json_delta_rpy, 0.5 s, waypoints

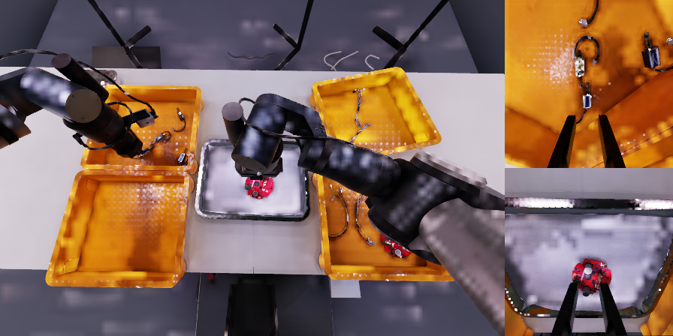R 297 -10 70, 0 0 -100, 0 -100 0, 28. L 368 373 60, -1 1 -100, -71 -70 0, 28. Camera 147 3 602, 29 1 -96, 2 -100 0

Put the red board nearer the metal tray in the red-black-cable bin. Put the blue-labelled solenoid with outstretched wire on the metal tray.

{"right": {"position": {"x": 2.4, "y": 1.0, "z": -37.1}, "rotation": {"roll": -0.3, "pitch": -0.2, "yaw": 0.0}, "grip": 0.62}, "left": {"position": {"x": 1.7, "y": -2.6, "z": -36.2}, "rotation": {"roll": -0.3, "pitch": -0.2, "yaw": 0.1}}}
